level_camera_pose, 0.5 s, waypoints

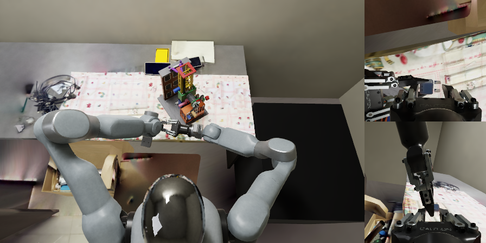R -134 1110 500, -96 15 23, 21 -19 96, 28. L -147 1104 498, -3 91 42, -97 -13 19, 49. Camera 1221, 0 90 43, 100 0 0
R467778375404515523521481596028 L463776375497591542403487519049

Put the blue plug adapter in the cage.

R467778375404515523521481596000 L462766373503588547402494517050
